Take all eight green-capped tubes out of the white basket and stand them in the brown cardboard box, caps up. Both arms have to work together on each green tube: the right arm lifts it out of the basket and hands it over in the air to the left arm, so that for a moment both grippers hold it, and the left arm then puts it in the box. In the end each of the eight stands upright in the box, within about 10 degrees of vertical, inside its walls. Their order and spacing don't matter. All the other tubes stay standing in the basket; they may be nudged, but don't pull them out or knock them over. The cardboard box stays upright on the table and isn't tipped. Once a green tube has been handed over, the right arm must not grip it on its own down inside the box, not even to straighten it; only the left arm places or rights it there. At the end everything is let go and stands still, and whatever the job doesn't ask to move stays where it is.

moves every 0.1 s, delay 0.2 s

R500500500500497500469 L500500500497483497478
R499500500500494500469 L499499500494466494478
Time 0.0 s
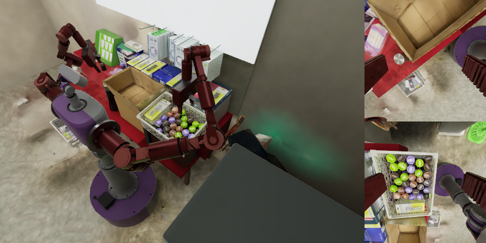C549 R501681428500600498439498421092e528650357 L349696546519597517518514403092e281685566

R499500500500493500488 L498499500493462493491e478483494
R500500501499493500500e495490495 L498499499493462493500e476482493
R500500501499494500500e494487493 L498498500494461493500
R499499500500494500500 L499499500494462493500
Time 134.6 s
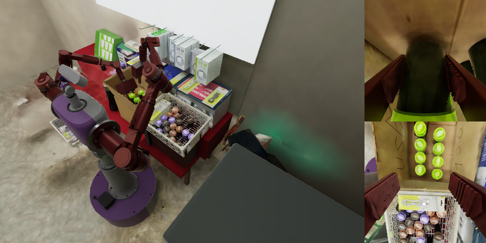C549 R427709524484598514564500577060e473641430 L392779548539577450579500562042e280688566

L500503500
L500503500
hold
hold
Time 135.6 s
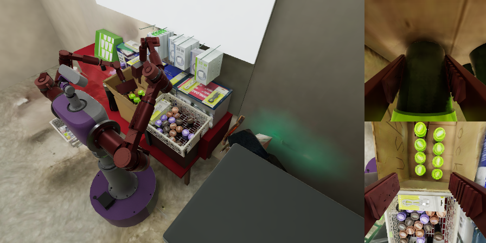C549 R427709524484598514564500577060e473641430 L392780549539577450579500561050e280689566

hold
hold
hold
hold
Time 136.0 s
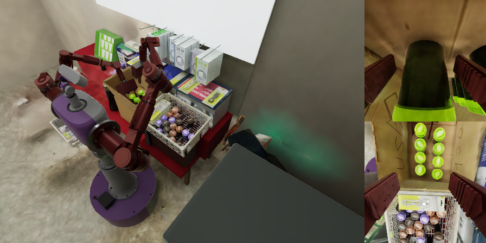C549 R427709524484598514564500577060e473641430 L392781549539577449579500561071e280688566

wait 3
L498488505e497495500
L493458516e489483498
L486422527500499500500e480472495
L477398530e473467491
L470394525e471468489
L469409516e474475489
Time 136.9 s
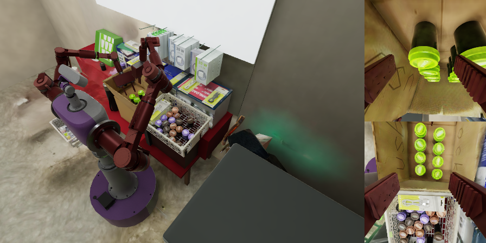C549 R427709524484598514564500577060e473641430 L386753557538577448579502561071e274680564

L478441507e483485492
L491476503e493494497
L498495501
hold
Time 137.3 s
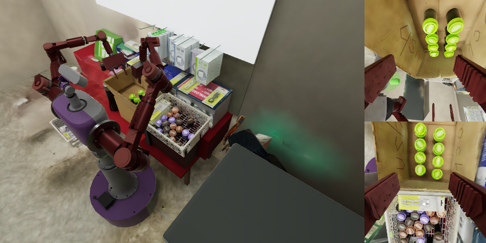C549 R427709524484598514564500577060e473641430 L377727561539577449579500561071e267673561

hold
hold
hold
hold
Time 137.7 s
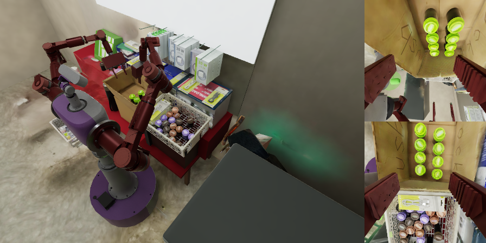C549 R427709524484598514564500577060e473641430 L377727561539577449579500561071e266672561

hold
hold
hold
hold
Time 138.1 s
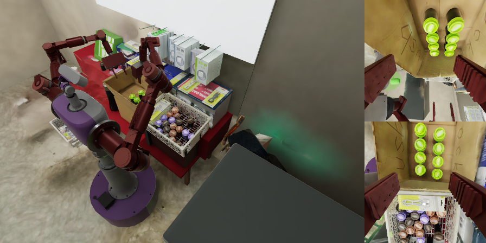C549 R427709524484598514564500577060e473641430 L377727561539577449579500561071e266672561

hold
hold
hold
hold
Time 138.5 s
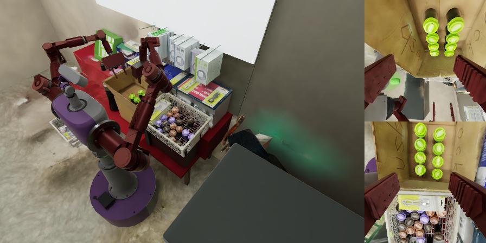C549 R427709524484598514564500577060e473641430 L377727561539577449579500561071e266672561

done
